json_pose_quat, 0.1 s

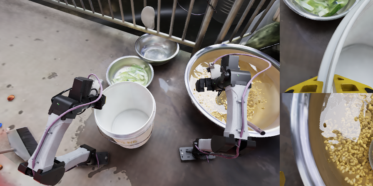R 276 -354 229, 45 0 -89, 2 -100 1, 94. L 232 196 240, 54 -28 -79, -32 -94 12, 7. Camera -146 8 896, 52 0 -85, -5 -100 -3
{"right": {"position": [0.276, -0.354, 0.229], "rotation": [0.002, 0.973, 0.009, 0.231], "gripper": 0.094}, "left": {"position": [0.232, 0.196, 0.240], "rotation": [0.107, 0.937, -0.138, 0.304], "gripper": 0.007}}

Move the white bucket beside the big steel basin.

{"left": {"position": [0.233, 0.194, 0.241], "rotation": [0.109, 0.935, -0.138, 0.308], "gripper": 0.000}}
